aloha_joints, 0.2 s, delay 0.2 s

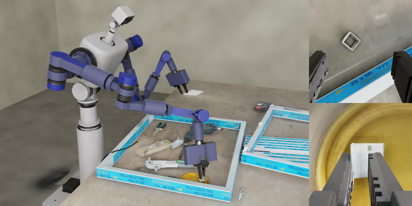R joints 14 83 -1 -37 65 75 85, 764 -318 36, 20 -24 -95, -77 -63 0, 9. L joints 33 113 -83 -126 39 128 -54, 451 431 178, 41 15 -90, 88 -34 34, 40. Base. Camera 1036 -1619 871, -34 88 -34, 93 36 0
[0.575, 1.965, -1.441, -2.200, 0.689, 2.232, -0.935, 0.49, 0.252, 1.447, -0.018, -0.638, 1.138, 1.308, 1.490, 0.11, 0.000, 0.000, 0.000]

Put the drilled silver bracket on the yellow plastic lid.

[0.575, 1.965, -1.441, -2.200, 0.689, 2.232, -0.935, 0.48, 0.247, 1.454, -0.015, -0.623, 1.136, 1.302, 1.483, 0.00, 0.000, 0.000, 0.000]
